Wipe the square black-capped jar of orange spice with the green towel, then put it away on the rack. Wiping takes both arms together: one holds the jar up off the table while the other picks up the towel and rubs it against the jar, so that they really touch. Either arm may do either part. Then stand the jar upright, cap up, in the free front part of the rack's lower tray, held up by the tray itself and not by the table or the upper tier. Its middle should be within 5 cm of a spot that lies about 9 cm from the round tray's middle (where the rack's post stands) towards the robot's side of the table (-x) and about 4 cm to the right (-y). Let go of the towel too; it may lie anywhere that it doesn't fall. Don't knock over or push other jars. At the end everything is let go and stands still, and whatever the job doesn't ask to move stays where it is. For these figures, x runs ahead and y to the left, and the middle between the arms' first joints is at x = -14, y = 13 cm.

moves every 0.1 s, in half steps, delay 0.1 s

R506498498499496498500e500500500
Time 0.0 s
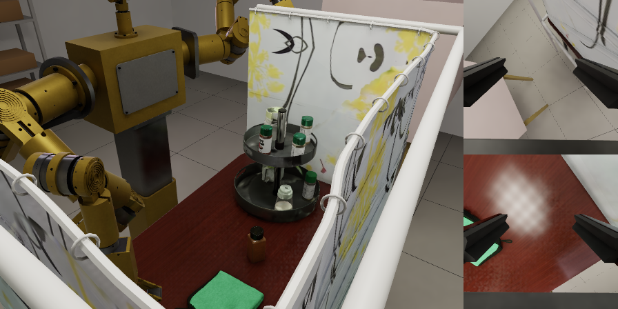C530 R443672365500600498401500485091e438626412 L573596592547582466412538470092e486535674

R523496497496482498500e498502501
R544490488492464499500e496504498
R562486485486448498500e494506495
R577484488483434498500e491508492
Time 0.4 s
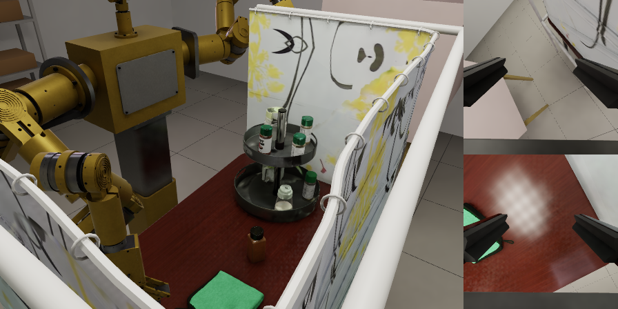C530 R450671362503600493406501467091e437626411 L573596592547582467412538470092e486535674

R587488498484424499500e489510489
R593492512484416502500e487510487
R595498530484410505500e485512487
R587508549485406507500e483514485
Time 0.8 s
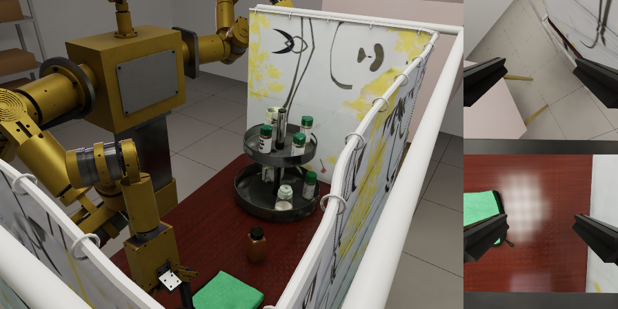C530 R470668362511598484441494419091e435628408 L573596592547582466412538470092e486535674

R572522566489404511500e479514483
R553538581492406516500e480514480
R530548588494410518500e478514482
R510554591498414520500e479512483
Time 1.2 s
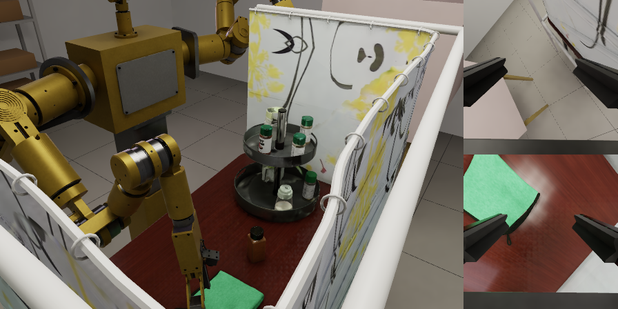C530 R486673377515598486510485402091e431631404 L573596592547582466412538470092e486535674

R490560589503422520500e481510482
R476558580506432521500e481508482
R466554567505444519500e483506485
R465544555505456516500e486506488
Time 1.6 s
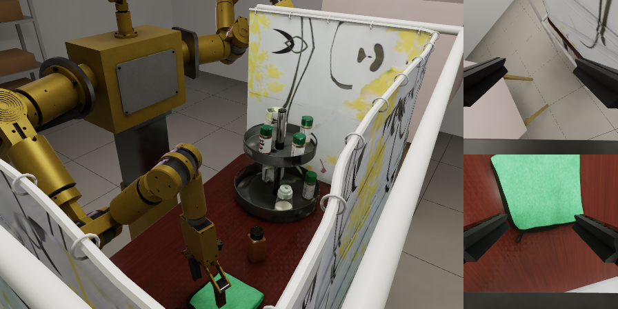C530 R485685395508600496563492423091e426633400 L573596592547582466412538470092e486535674

R468534540505468514500e491504492
R478520524503482508500e495504496
R489508511501492504500e498502501
R494504505
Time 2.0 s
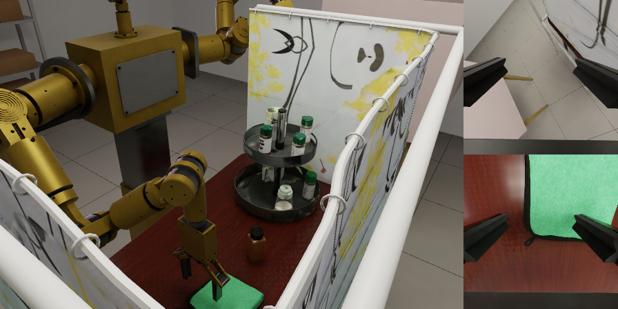C530 R480690402501600500577499437091e424633398 L573596592547582466412538470092e486535674

R496502505
R498500504
R496500505
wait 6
L501502502e500500500
L501504507500498503500e500500500
L500510513e497500500
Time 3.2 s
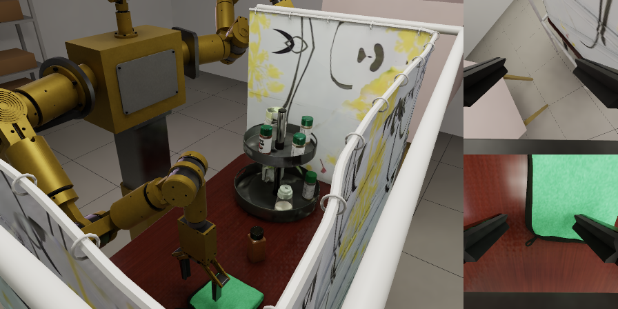C530 R480691402500600500578500438091e424633399 L572596592546582467412537470092e486535674

L502516519499498506500e496502501
L501520527500496510500e497502500
L499526531500494510500e497502500
L500530536499492511500e493504501
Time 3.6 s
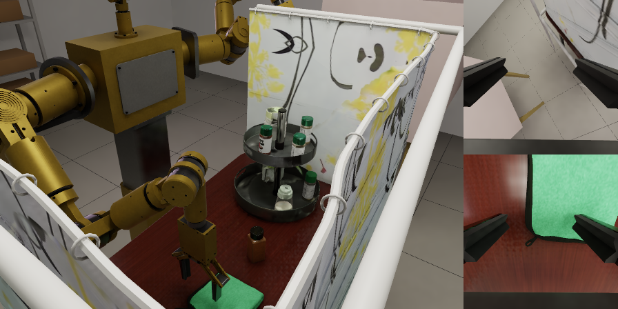C530 R480691402500600500578500438091e424633399 L573600597543584468411533468092e486536674

L496534541498492514500e493504501
L494538545497492515500e493506501
L490540546495492516500e491508502
L487542548495490519500e491508502
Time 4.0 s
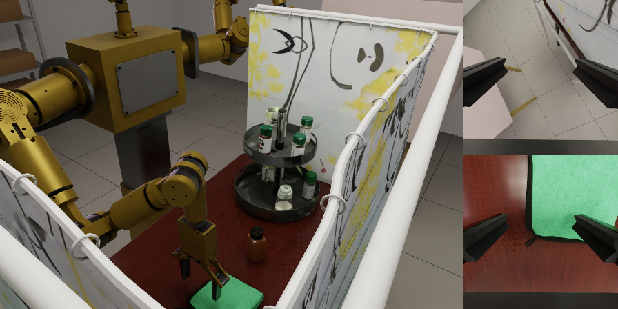C530 R480691402500600500578500438091e424633399 L571608605535588468410522463092e484537675

L482544549493490521500e491508502
L476548547489490521500e490512503
L472550545486488521500e488516504
L466550544486490521500e489516506
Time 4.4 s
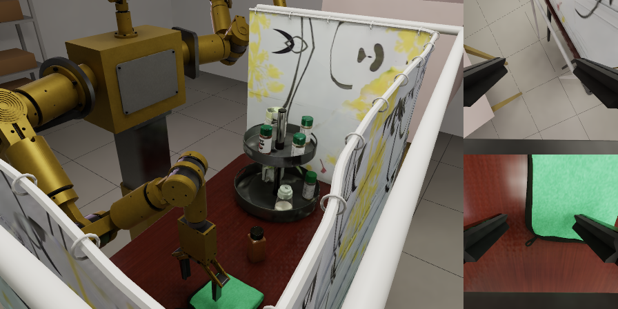C530 R480691402500600500578500438091e424633399 L566618615523591465410505456092e483539675

L461548541484490522500e491516507
L459548535480488523500e491518507
L455548530479488522500e489520509
L451548525476488521500e486522508
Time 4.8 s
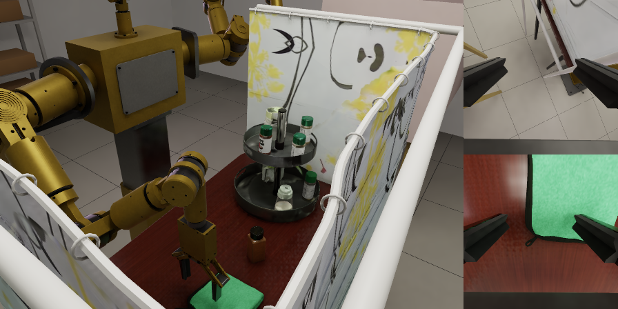C530 R480691402500600500578500438091e424633399 L557628623510588454414484451092e481543676

L448544518472488519500e487524510
L446540512472486519500e485526509
L445538505469484519500e486528511
L445534497467484516500e486532511
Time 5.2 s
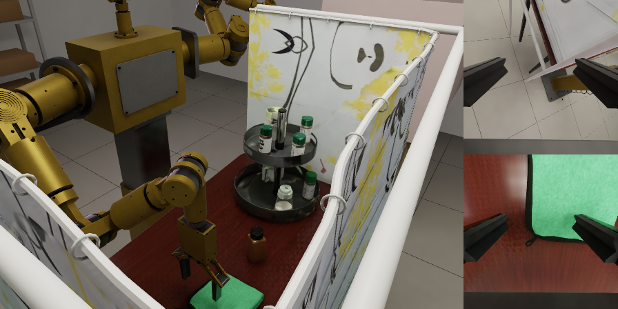C530 R480691402500600500578500438091e424633399 L546638626502578438423462449092e478548679

L444530493465484514500e484534512
L447526488464484513500e485536514
L451524485464482513500e484538512
L452520481463480511500e483540511
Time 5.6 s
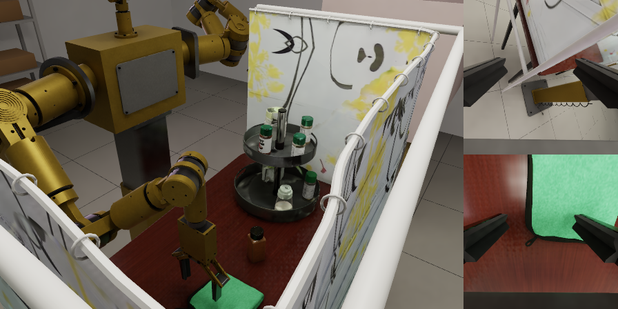C530 R480691402500600500578500438091e424633399 L534643624503559420433442454092e475555681

L456514476463478508500e480540510
L459510474463476508500e479542509
L461508472463476508500e481544508
L463506473465476507500e481546508
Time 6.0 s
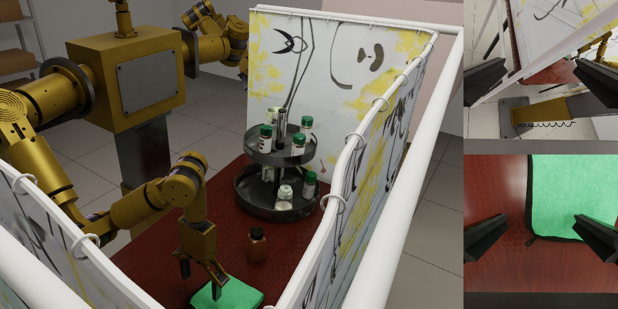C530 R480691402500600500578500438091e424633399 L524646619514536408443426463092e471563683

L467504470467474506500e478546504
L469502471468474505500e477546503
L473500472468474505500e478546502
L476500473471472505500e477546500
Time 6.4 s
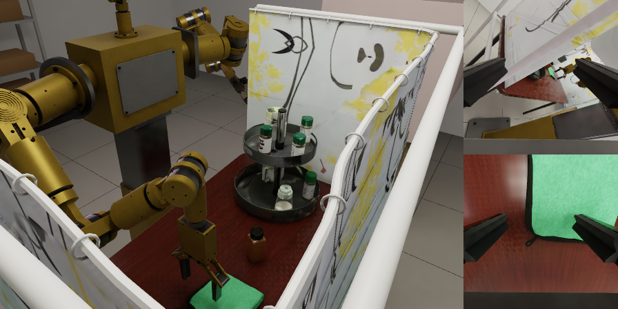C530 R480691402500600500578500438091e424633399 L517646613531513406452417473092e467572684

L476498473472472507500e476542496
L478496474475474507500e478542494
L480498475478474507500e477542493
L480498475478474507500e478542492
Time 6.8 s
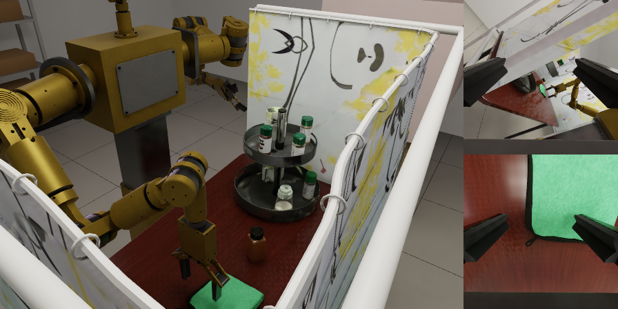C530 R480691402500600500578500438091e424633399 L513645608549497413460410481092e463582683

L482496476478476507500e480542490
L483496478481478508500e481538489
L486498478485478509500e481534489
L487498480485480509500e483530488
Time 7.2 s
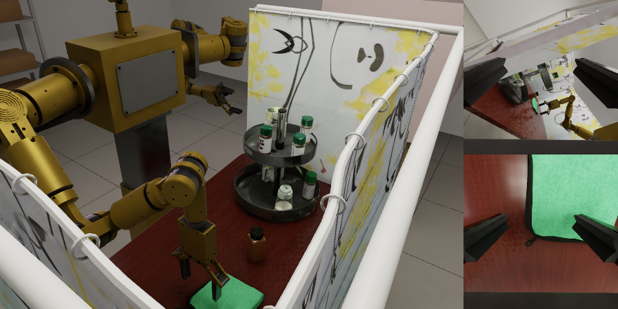C530 R480691402500600500578500438091e424633399 L509645603564488424467406488092e458590682

L485496481486482508500e483532488
L486498483489484509500e486528488
L488498484489486509500e487524490
L489498486491488507500e489524489
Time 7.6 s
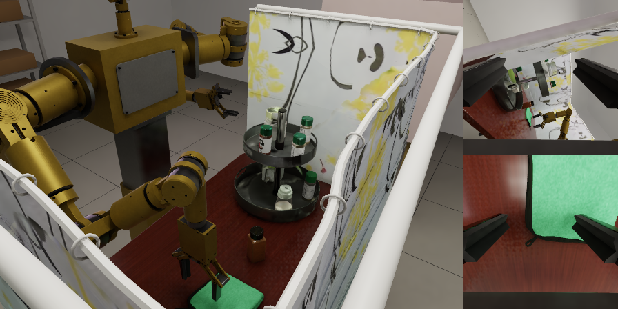C530 R480691402500600500578500438091e424633399 L506644600574485434475404493092e455595679

L492498486492490506500e490520490
L493498488494492505500e491516492
L494498492495492504500e492514493
L495500494497494502500e495510494
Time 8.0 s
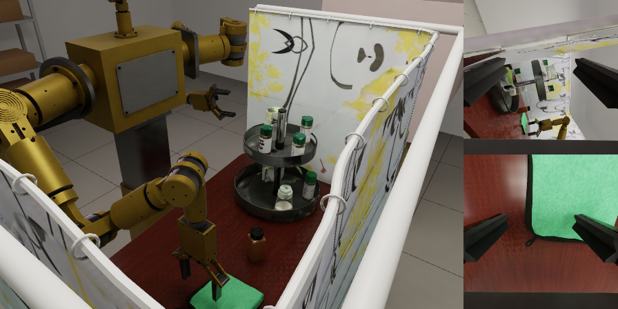C530 R480691402500600500578500438091e424633399 L504643597579485441479402496092e453599678

L496500495e498506497
Le500500500
hold
hold
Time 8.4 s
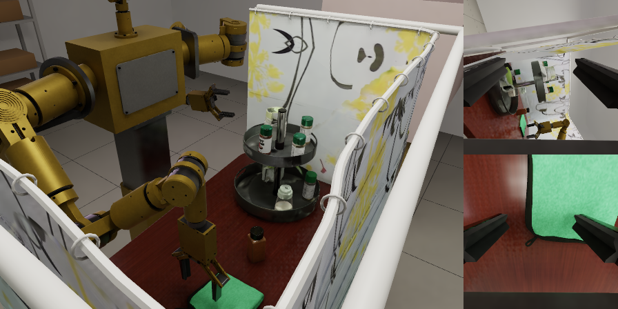C530 R480691402500600500578500438091e424633399 L504643597580485442480402497092e453601677

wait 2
L498502491e500502500
L494508469502506499500e499512496
L488512439502512493500e499524493
L481514411504518489500e497540487
L473518384505522486500e498550481
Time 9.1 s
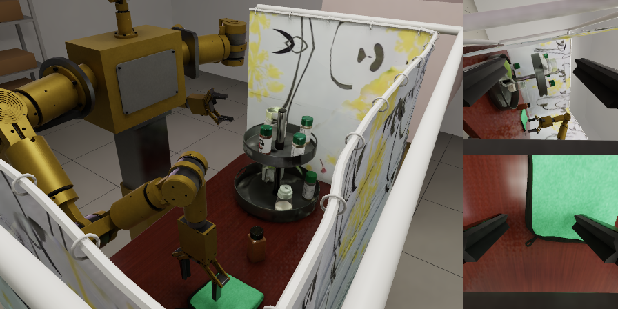C530 R480691402500600500578500438091e424633399 L501646587576485437477403496092e452605676

L465516367505524481500e498560474
L457512351508528474500e499568470
L450510341509530470500e501572466
L443506339510530464500e504576459
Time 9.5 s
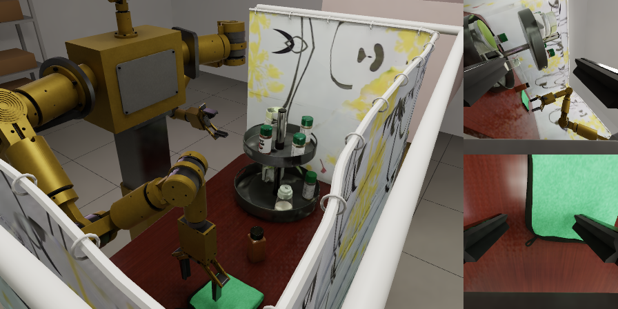C530 R480691402500600500578500438091e424633399 L491650557558479421460408496092e452617670

L440506339512530457500e506578452
L440508341514528453500e509578447
L440508349513524449500e513578442
L447510357512522447500e515574438
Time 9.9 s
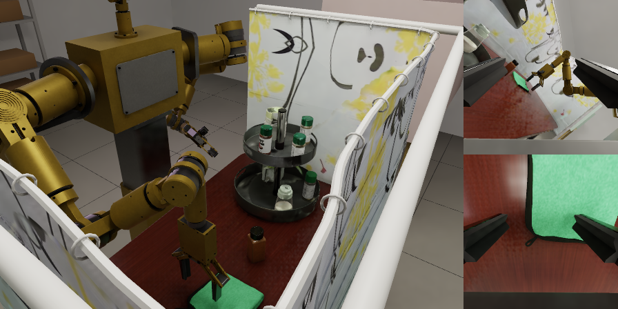C530 R480691402500600500578500438091e424633399 L477653522530475408432427498092e454632661

L455514368514518446500e518568438
L468516381514514446500e520562438
L478518390512512447500e520554438
L491518403512508450500e520548441
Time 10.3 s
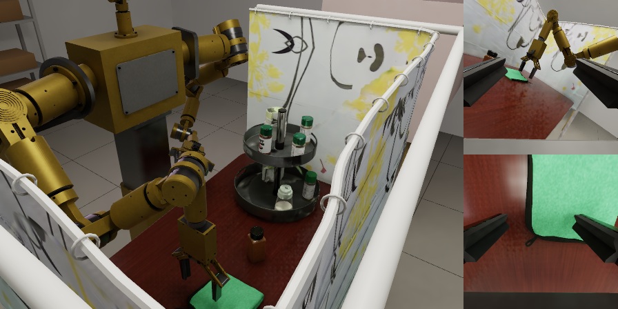C530 R480691402500600500578500438091e424633399 L466659495506479402408461502092e457646648

L502516418511506456500e519540447
L506512432509504463500e517532454
L511510446508500468500e513524462
L510506461506500478500e511518471
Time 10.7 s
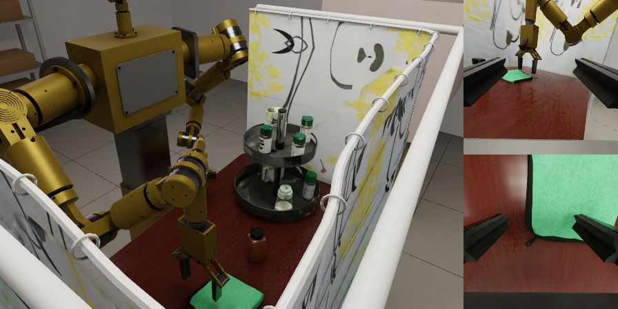C530 R480691402500600500578500438091e424633399 L466664478497488401400492504092e461654638

L508500478501500489500e506510482
L504500492e502504493
hold
hold
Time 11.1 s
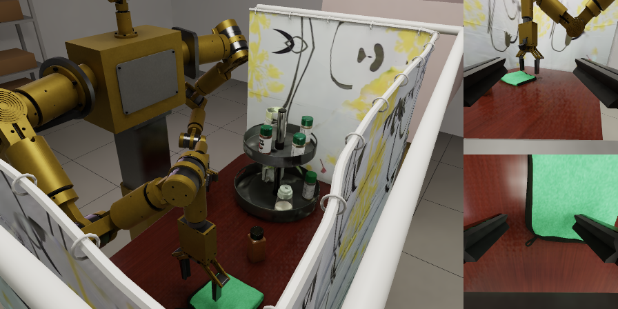C530 R480691402500600500578500438091e424633399 L467664474496490401400500504092e462656634

hold
hold
R498502501500500500460
R500502503500500500460
R497502502500500500460
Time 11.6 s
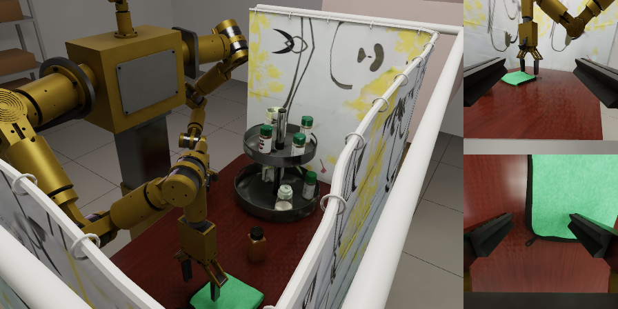C530 R480691402500600500578500438072e424634399 L467664474496490401400500504092e462656634

R497504502500500500478
R497504502500500500495
R496502505
R496502505
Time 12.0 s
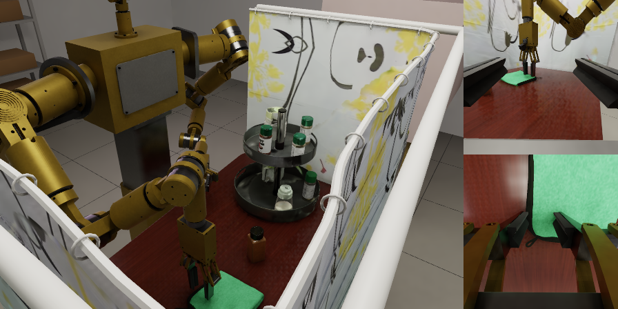C530 R479691403501600500578499438039e424634399 L467664474496490401400500504092e462656634

R497504502e495496486
R497504502e493496485
R496504498
R498502501
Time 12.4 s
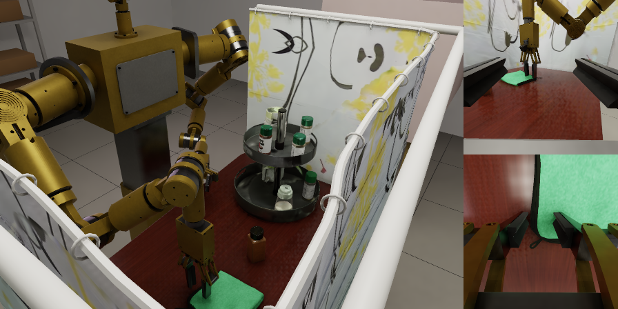C530 R478692404500600500579500438039e423634398 L467664474496490401400500504092e462656634

R497502502
R497502502
R498502504
R498502504
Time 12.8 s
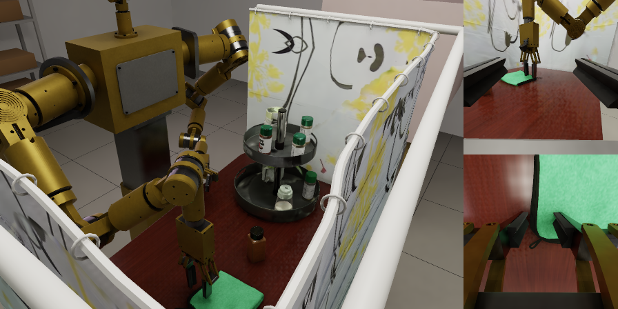C530 R478692404500600500578500438039e423634398 L467664474496490401400500504092e462656634

R495504504e494498489
R496504505e495496486
hold
R499502498
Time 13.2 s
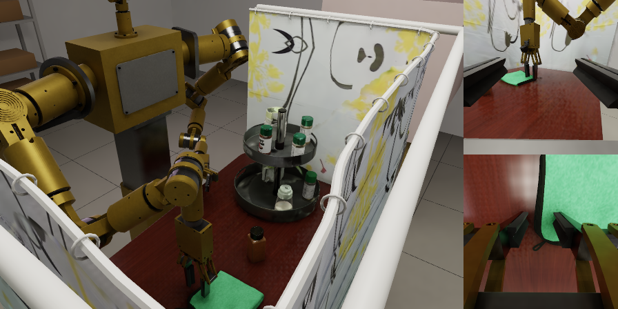C530 R477693406500600500579500438039e422634397 L467664474496490401400500504092e462656634

R499504498
R499504498
R500504500
R500506500
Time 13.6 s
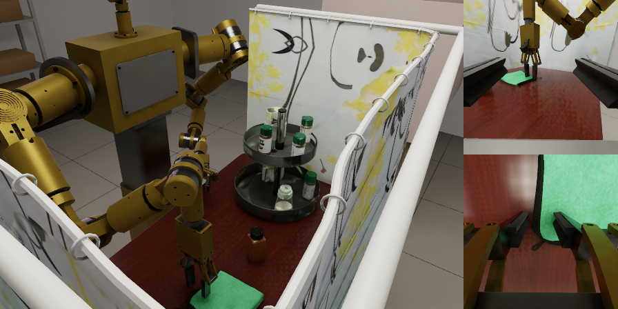C530 R477693406500600500579500438039e422634396 L467664474496490401400500504092e462656634

R500506500
R500506500e496496488
R498506501e495496486
R496504495
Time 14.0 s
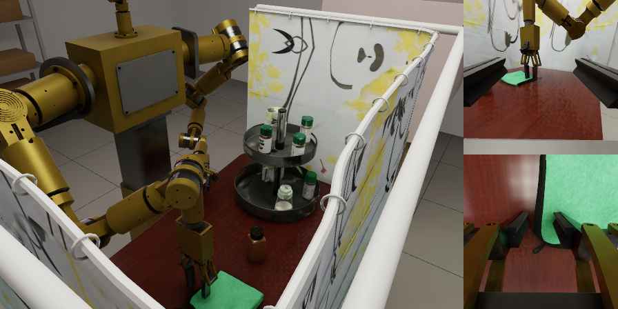C530 R477695406500600500579500438039e421635396 L467664474496490401400500504092e462656634

R500504497
R500504500
R500500500
R500500500
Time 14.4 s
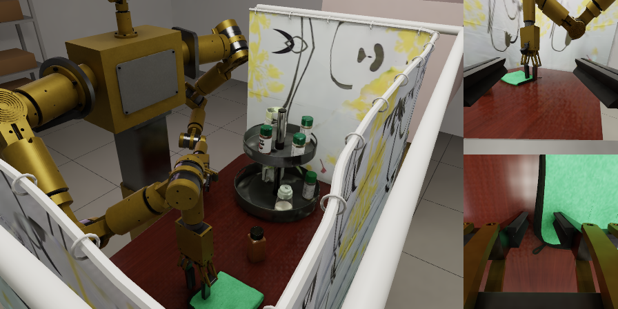C530 R477695406500600500579500438039e421634395 L467664474496490401400500504092e462656634

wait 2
R500500500500500500460
R500500500500500500460
R500500500500500500473
R500502500500500500492
